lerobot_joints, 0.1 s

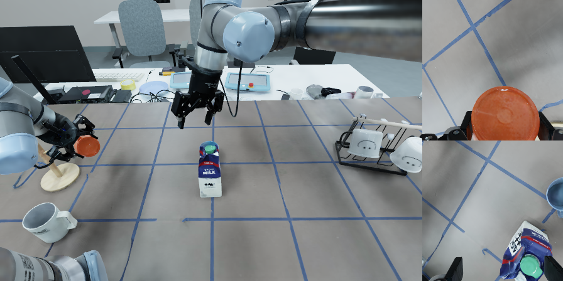R joints 113 -77 87 -101 -73 -12, 458 44 269, -12 26 -96, 55 -78 -29, 88. L joints -61 -79 -136 -34 73 145, 474 399 180, 45 -7 -89, -77 47 -42, 67. Camera -19 -14 640, 74 2 -67, 0 -100 -2
{"right_j1.pos": 112.7, "right_j2.pos": -76.8, "right_j3.pos": 87.4, "right_j4.pos": -101.0, "right_j5.pos": -73.4, "right_j6.pos": -11.9, "right_grip.pos": 100, "left_j1.pos": -61.1, "left_j2.pos": -78.7, "left_j3.pos": -135.7, "left_j4.pos": -33.7, "left_j5.pos": 73.3, "left_j6.pos": 145.3, "left_grip.pos": 77}

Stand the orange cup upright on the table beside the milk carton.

{"right_j1.pos": 109.4, "right_j2.pos": -73.2, "right_j3.pos": 86.8, "right_j4.pos": -101.4, "right_j5.pos": -61.2, "right_j6.pos": -39.7, "right_grip.pos": 100, "left_j1.pos": -57.0, "left_j2.pos": -77.9, "left_j3.pos": -138.1, "left_j4.pos": -36.9, "left_j5.pos": 59.0, "left_j6.pos": 173.6, "left_grip.pos": 31}
